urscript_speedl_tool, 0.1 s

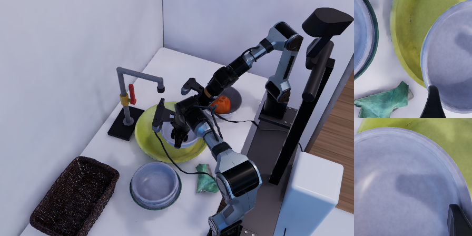R 55 1029 852, -50 86 -4, 42 29 86, 7. L 11 951 714, -9 93 35, 22 -32 92, 50. Camera 1186, 0 78 63, 100 0 0

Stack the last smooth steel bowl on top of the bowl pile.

speedl(in_tool([0.000, 0.000, 0.000, 0.00, 0.00, 0.00]), a=5) # right
rq_move(255) # right
speedl(in_tool([0.000, 0.000, 0.000, 0.00, 0.00, 0.00]), a=5) # left
rq_move(127) # left
